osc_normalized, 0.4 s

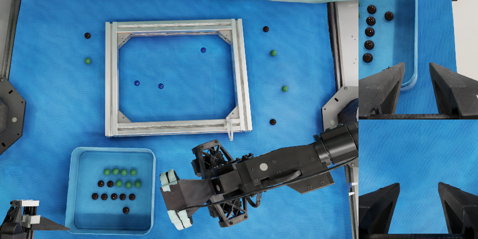R -152 -63 129, -8 22 -97, 93 36 0, 40. L -260 228 101, 0 -73 -68, -100 -1 0, 25. Camera -159 11 791, 21 -3 -98, 2 -100 3

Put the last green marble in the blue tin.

[-0.009, -0.043, -0.004, 0.000, 0.000, 0.000, -0.27, 0.000, 0.052, 0.069, 0.000, 0.000, 0.000, 0.19]
